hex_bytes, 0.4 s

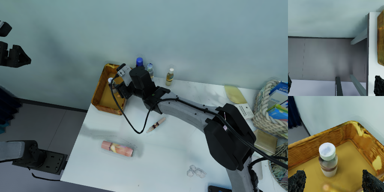R -107 573 402, -66 45 60, 67 -2 75, 65. L -439 387 366, 8 87 48, 99 -1 -16, 94. Camera 710, 0 87 50, 100 0 0

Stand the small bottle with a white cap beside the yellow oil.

7FB7FA8048107FE7F74F8800800800800800800000
